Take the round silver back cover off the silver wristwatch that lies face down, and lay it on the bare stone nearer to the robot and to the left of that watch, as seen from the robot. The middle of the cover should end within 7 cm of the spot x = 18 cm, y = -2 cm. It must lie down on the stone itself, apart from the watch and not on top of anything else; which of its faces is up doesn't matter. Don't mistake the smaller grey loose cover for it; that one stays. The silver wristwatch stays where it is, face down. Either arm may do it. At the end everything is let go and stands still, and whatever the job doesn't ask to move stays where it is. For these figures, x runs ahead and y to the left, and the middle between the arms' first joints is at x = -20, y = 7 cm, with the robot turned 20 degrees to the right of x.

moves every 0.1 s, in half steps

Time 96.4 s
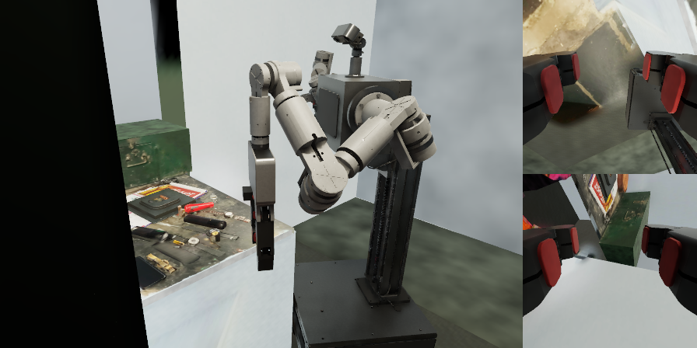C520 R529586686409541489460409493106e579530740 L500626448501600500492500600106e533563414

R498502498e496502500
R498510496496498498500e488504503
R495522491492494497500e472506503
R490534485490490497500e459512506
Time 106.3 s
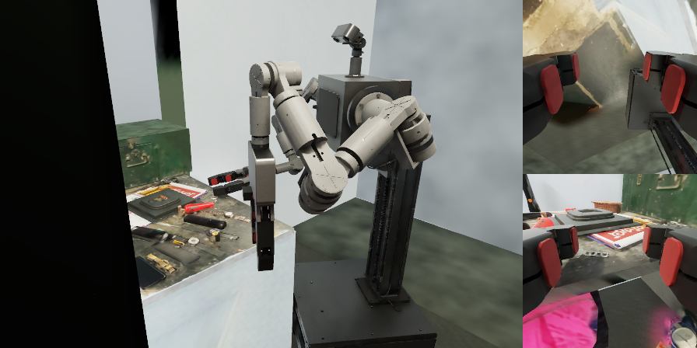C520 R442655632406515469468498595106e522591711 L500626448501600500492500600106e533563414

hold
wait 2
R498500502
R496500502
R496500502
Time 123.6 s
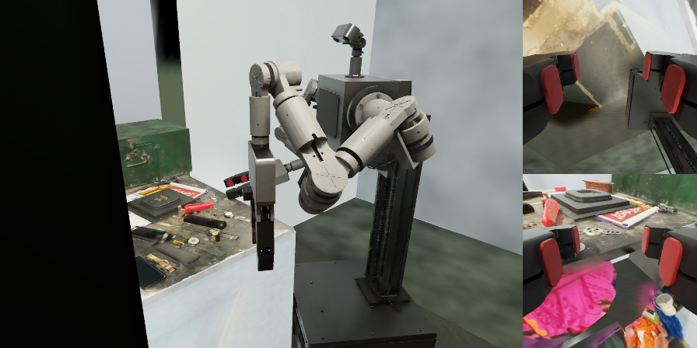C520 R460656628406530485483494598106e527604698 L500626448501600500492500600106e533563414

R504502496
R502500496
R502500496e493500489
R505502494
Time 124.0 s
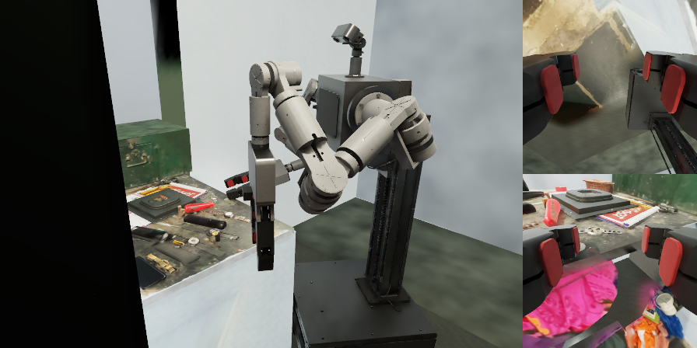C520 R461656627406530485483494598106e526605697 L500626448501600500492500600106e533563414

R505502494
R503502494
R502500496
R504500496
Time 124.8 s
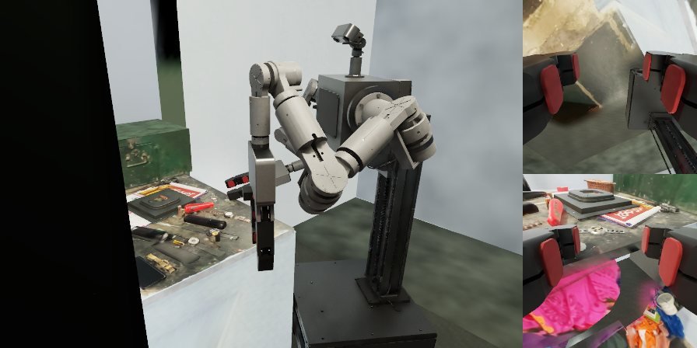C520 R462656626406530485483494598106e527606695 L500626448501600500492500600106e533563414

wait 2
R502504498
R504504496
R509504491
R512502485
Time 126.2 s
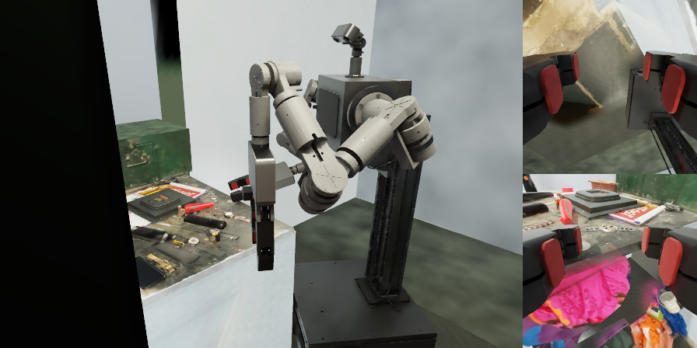C520 R466656620406530485483494598106e529610689 L500626448501600500492500600106e533563414

R507502493
R507504493
R507504493
R505502494
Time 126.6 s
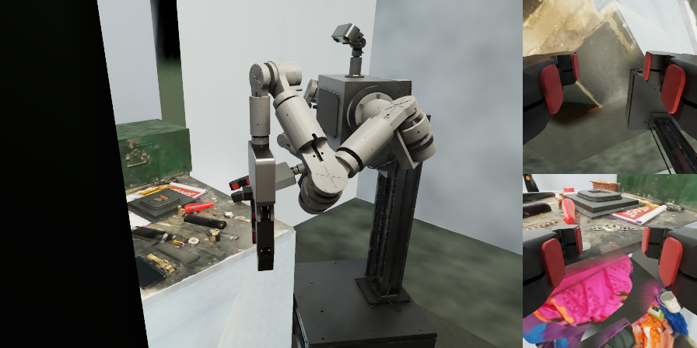C520 R467657619406530485483494598106e530611688 L500626448501600500492500600106e533563414

R504502496
R504504496
R504504496
R505502494
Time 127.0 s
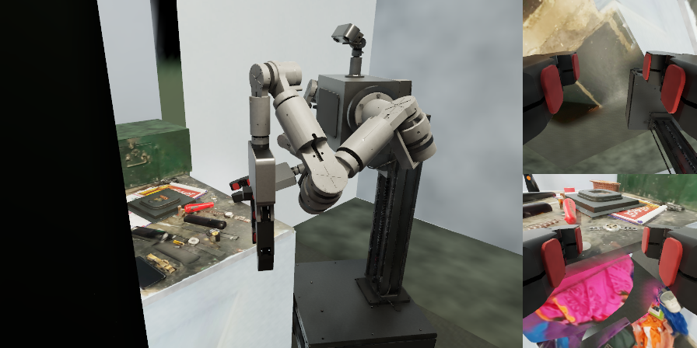C520 R468657619406530486483494598106e530611687 L500626448501600500492500600106e533563414

R505502494
R505504494
R504504496
R504502496
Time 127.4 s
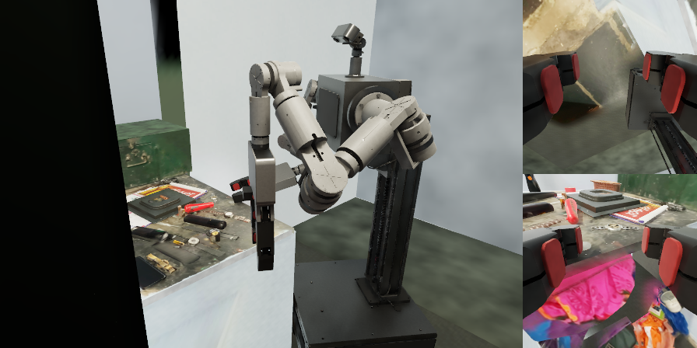C520 R468657618406530485483494598106e531612686 L500626448501600500492500600106e533563414

R505502494
R507502495
R506504497
R504504496
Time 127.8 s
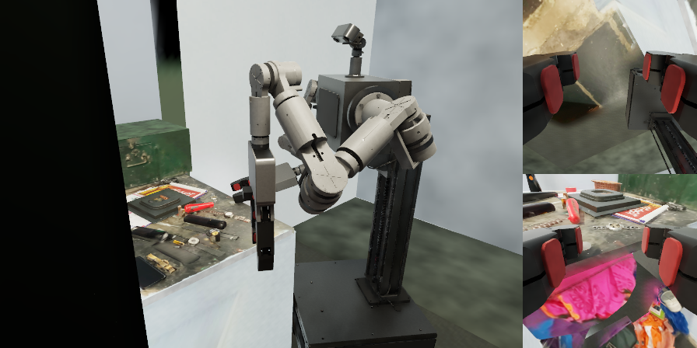C520 R469657617406530485483494598106e531613685 L500626448501600500492500600106e533563414

R502502498
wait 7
R498498504
R493494509
R493494511
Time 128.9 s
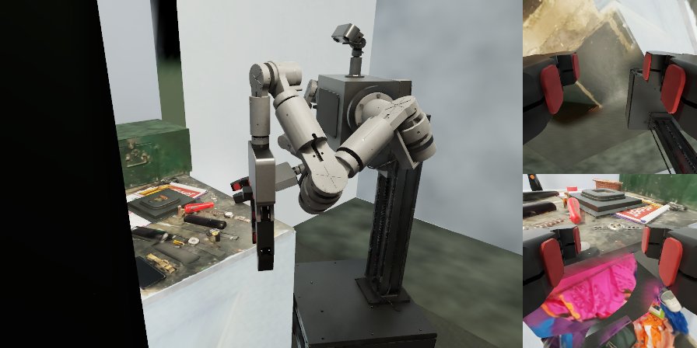C520 R469656617406531485482494598106e531612686 L500626448501600500492500600106e533563414

R493494511
R493496509
R495498508
R495496506
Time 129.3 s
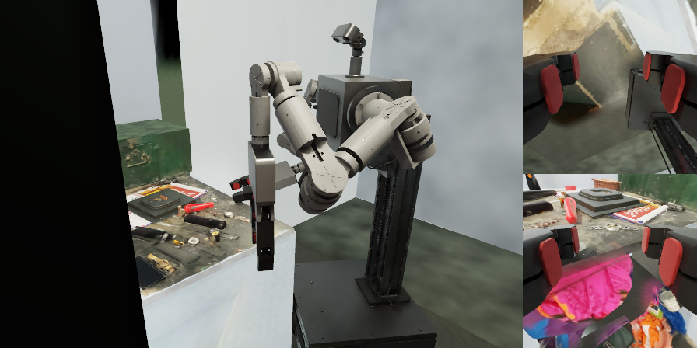C520 R468656619406531485482493598106e530611688 L500626448501600500492500600106e533563414

R495496506
R495498506
R495498506
R498498502
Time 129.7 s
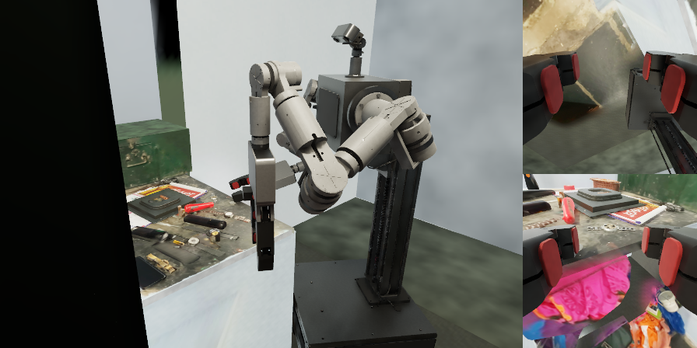C520 R467656620406531485482493598106e529610689 L500626448501600500492500600106e533563414

R498498502
R498500504
R498500504
R498498504
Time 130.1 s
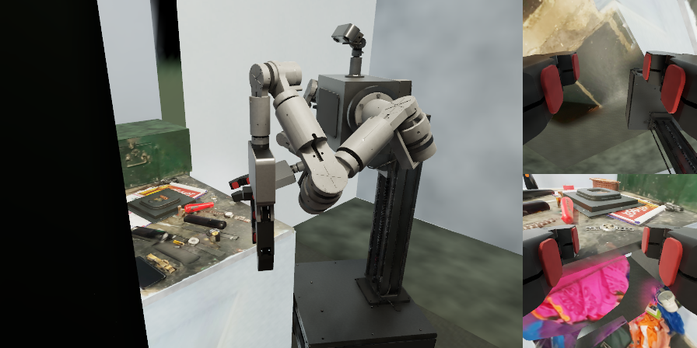C520 R467656621406531485482493598106e529610690 L500626448501600500492500600106e533563414

R496498504
R498500504
R498500504
R496498504
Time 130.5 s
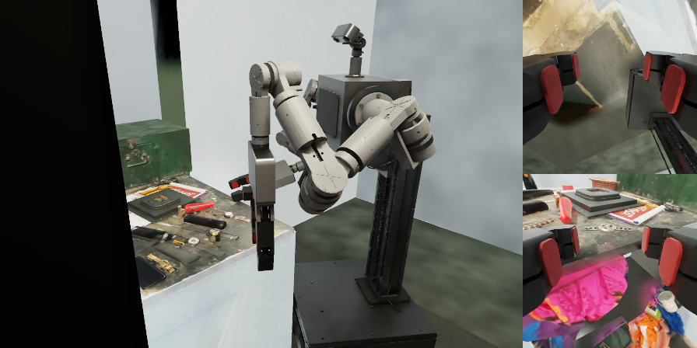C520 R466656622406531485482493598106e529609691 L500626448501600500492500600106e533563414

R496498504
R498498504
R498500504
hold
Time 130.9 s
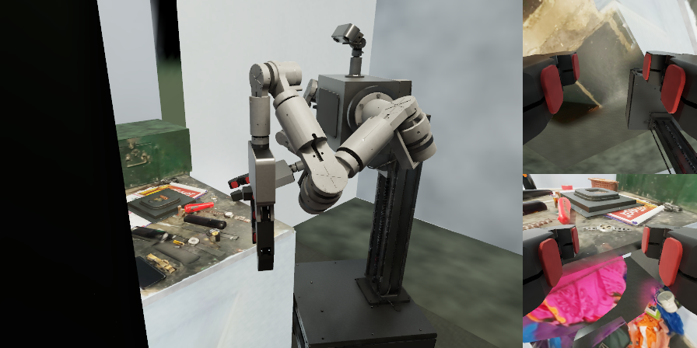C520 R466656622406531485482493598106e528608691 L500626448501600500492500600106e533563414

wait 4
R500502500
R500504500
R500504500
R500504500
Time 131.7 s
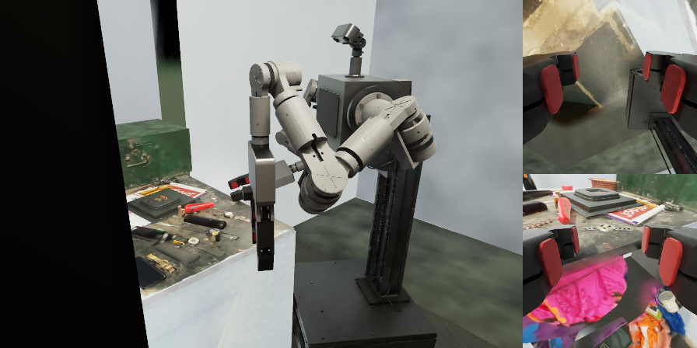C520 R466656622406531485482494598106e528608692 L500626448501600500492500600106e533563414

R500504500
R500504500
R500504500
R500504500
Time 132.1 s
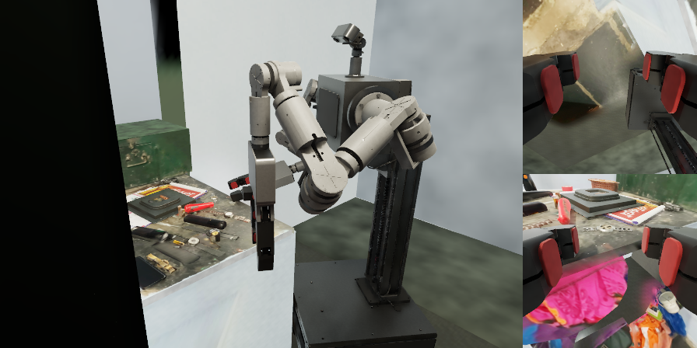C520 R465656622406531485482494598106e528608692 L500626448501600500492500600106e533563414

R500504500
R500500500
hold
hold
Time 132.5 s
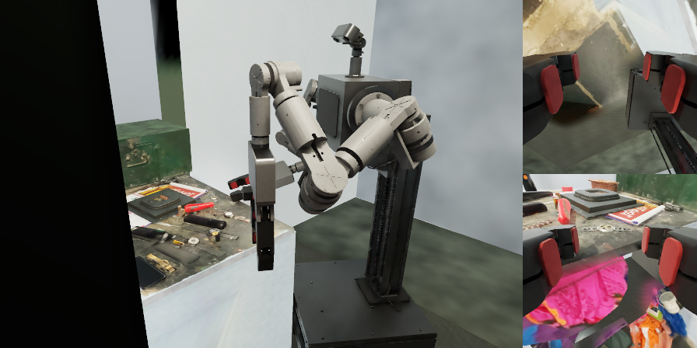C520 R465656622406530485482494598106e528609691 L500626448501600500492500600106e533563414

hold
R502504498
R504504496
R509504489
R514504481
R518504478
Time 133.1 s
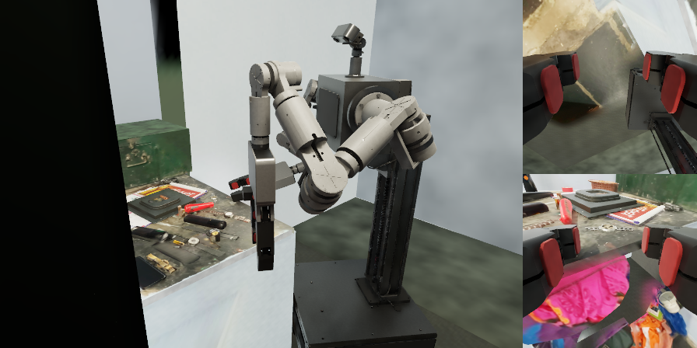C520 R467656620406530485483494598106e530610689 L500626448501600500492500600106e533563414

R519502476
R518502478
R518504480
R518504480
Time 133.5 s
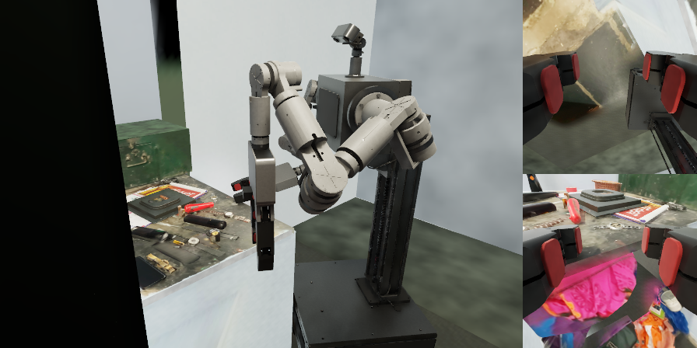C520 R470656616406530485483494598106e532613684 L500626448501600500492500600106e533563414

R518502478
R519504476
R521504476
R518504480
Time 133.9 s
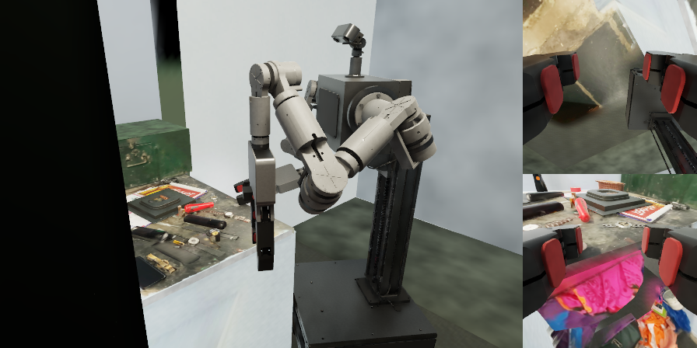C520 R474656612406530485483495598106e535616680 L500626448501600500492500600106e533563414

R518504480
R518502478e526514487
R519504476e528516487
R521504476
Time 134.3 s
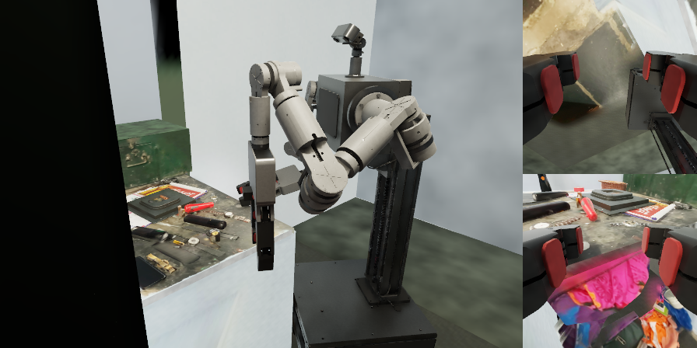C520 R477656607406530486483494598106e539619676 L500626448501600500492500600106e533563414

R518504480
R518504480
R519504476
R519504476
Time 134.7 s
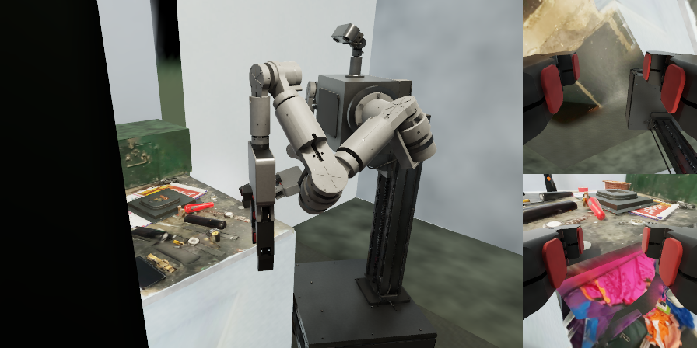C520 R481657603406530485483495598105e542621672 L500626448501600500492500600106e533563414

R518504478e525510489
R518504482e527510491
R511504487
R509504487
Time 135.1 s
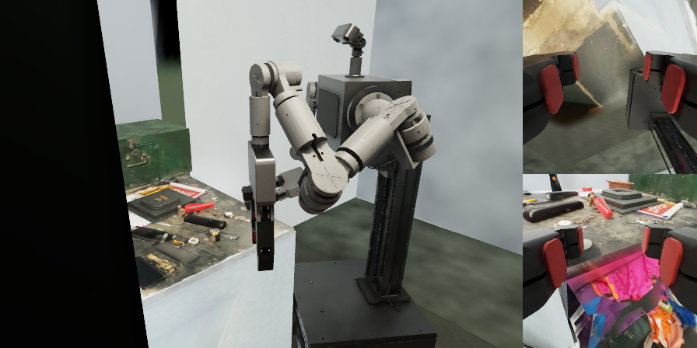C520 R483656599406530485483495598106e546622669 L500626448501600500492500600106e533563414

R512502485
R511500487
R511502487
R509504489
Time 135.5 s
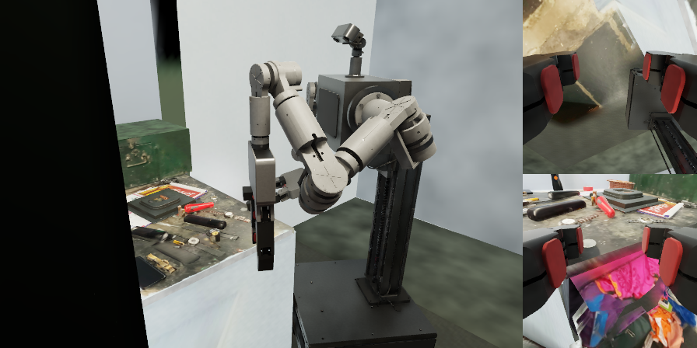C520 R485657597406530486483494598106e548623667 L500626448501600500492500600106e533563414

R509504489e520506500
R509502489e520506502
R509504491
R507504493
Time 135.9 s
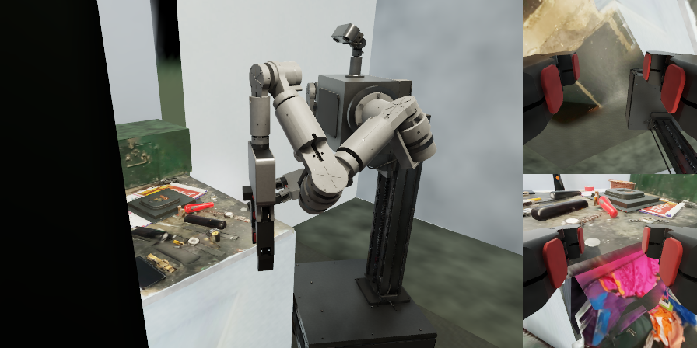C520 R487657596406530486483494598105e551624667 L500626448501600500492500600106e533563414

R507502491
R507504491
R507504495
R505502494
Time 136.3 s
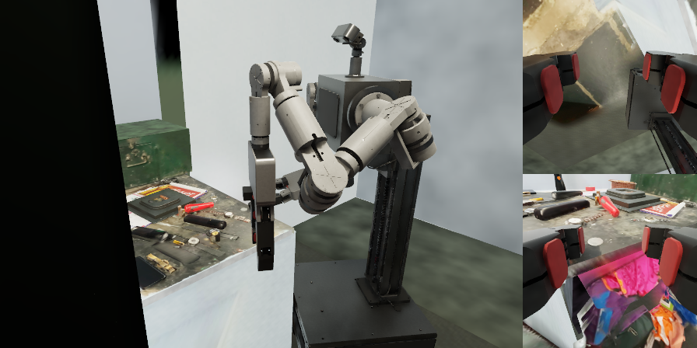C520 R488657595406530486483494598105e552624665 L500626448501600500492500600106e533563414

R505502494
R505504494
R505504494
R505502494
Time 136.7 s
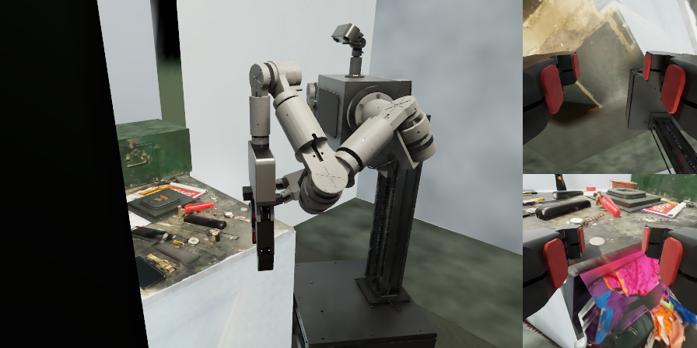C520 R488657594406530486483494598104e552624665 L500626448501600500492500600106e533563414

R505504494e512504503
R507504495e514504503
R507504495
R505502492
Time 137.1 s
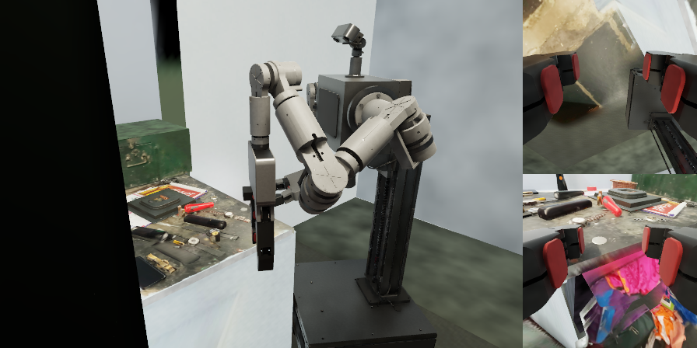C520 R489657593406530486483494598105e554625665 L500626448501600500492500600106e533563414

R505502494
R505504494
R505504494
R502502496
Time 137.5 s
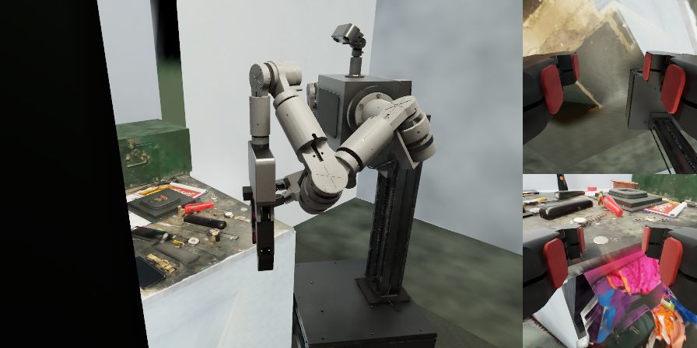C520 R489657592406530486483494598105e555625664 L500626448501600500492500600106e533563414

R502502498
R502504498
R502504498
R502504498
R502504498
R502504496
R502502498
R500492504
R497484508
R493464531
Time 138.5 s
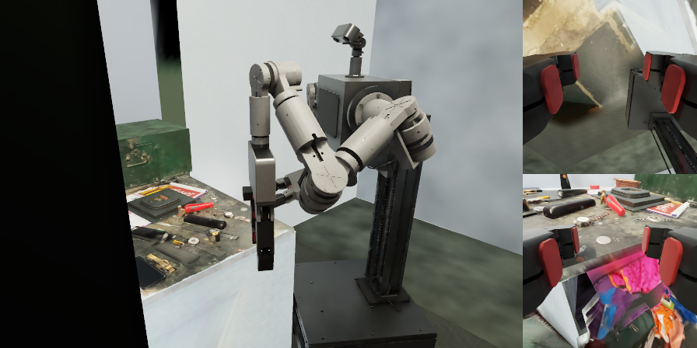C520 R490655593406532485482493598106e554625665 L500626448501600500492500600106e533563414

R490448553
R493462548
R494482534e504498537
R495490528e510500537
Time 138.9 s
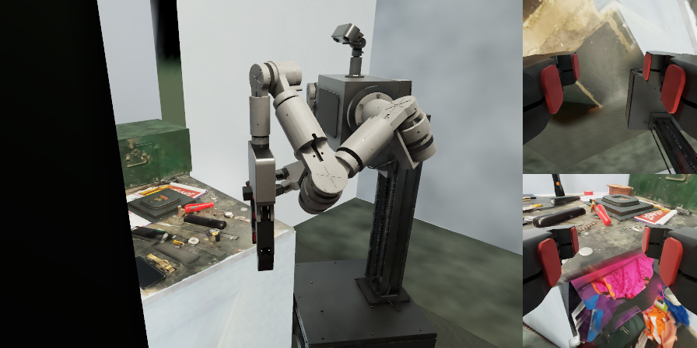C520 R489649601406531485482493598106e551624671 L500626448501600500492500600106e533563414

R495490528
R497492526
R497492526
R495490528
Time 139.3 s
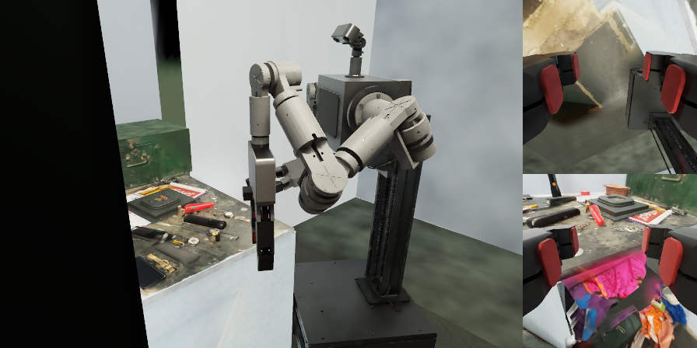C520 R488647607406531485482493598106e551623677 L500626448501600500492500600106e533563414

R495490528e508496537
R496494518e515498530
R498494518
R497492524
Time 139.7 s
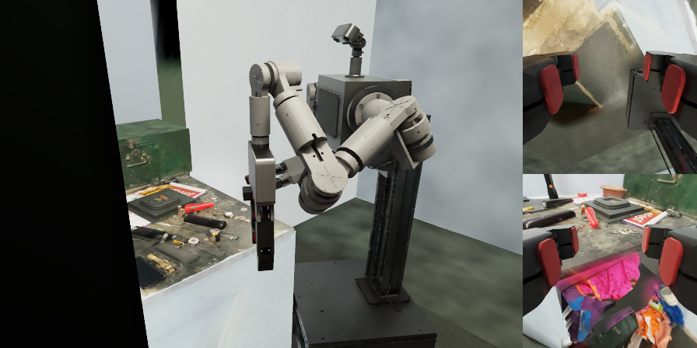C520 R487645611406531485482493598106e552622683 L500626448501600500492500600106e533563414

R497492526
R495490526
R495490528e505492533
R495490528e506490535
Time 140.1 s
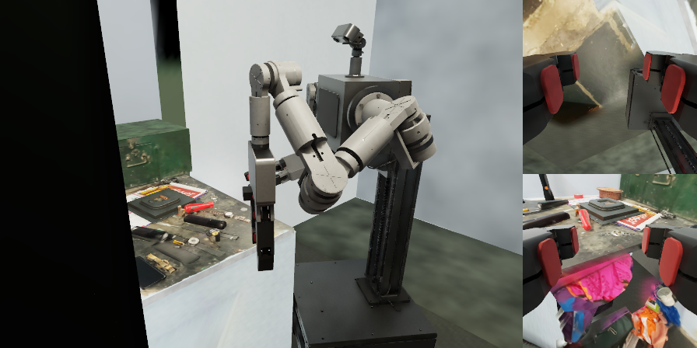C520 R486643617406531485482493598106e551620688 L500626448501600500492500600106e533563414

R497492528
R497490528
R498494516
R496494516
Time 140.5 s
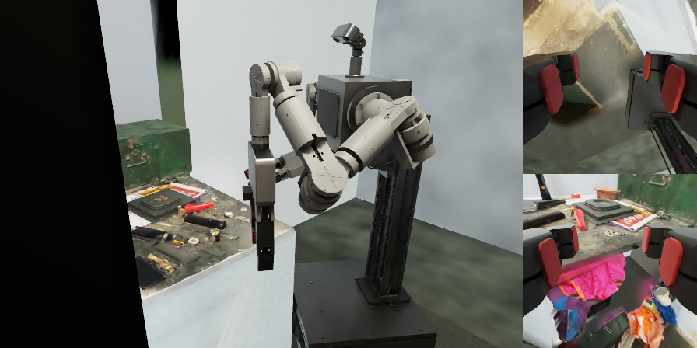C520 R486642622406531485482493598106e551618694 L500626448501600500492500600106e533563414

R495492524
R495490528
R497490528
R495490528
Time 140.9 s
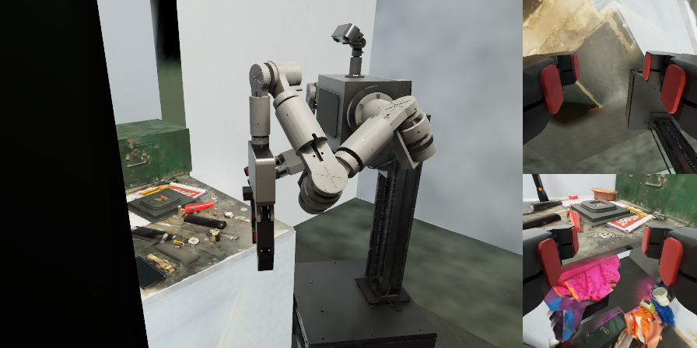C520 R485640627406531485482493598106e550616698 L500626448501600500492500600106e533563414

R495490528
R495490528e501484532
R497492526e503482532
R498494516
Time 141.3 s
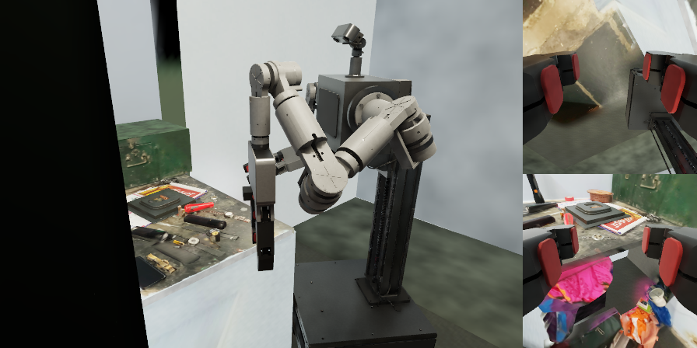C520 R484638633406531485482493598106e549613704 L500626448501600500492500600106e533563414

R496494516
R498494518
R498494520
R496494518
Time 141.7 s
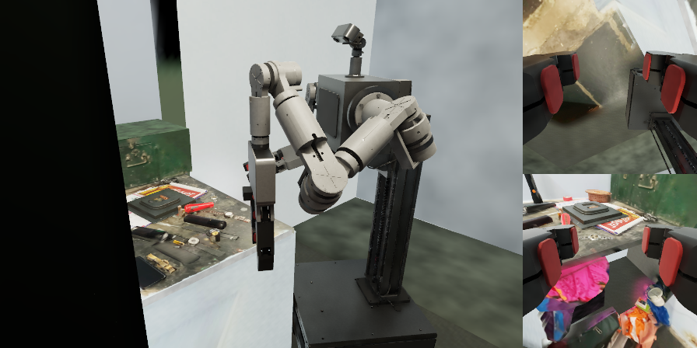C520 R484638636406531485482493598106e548610708 L500626448501600500492500600106e533563414

R496494516
R499494514
R499494512
R499496512
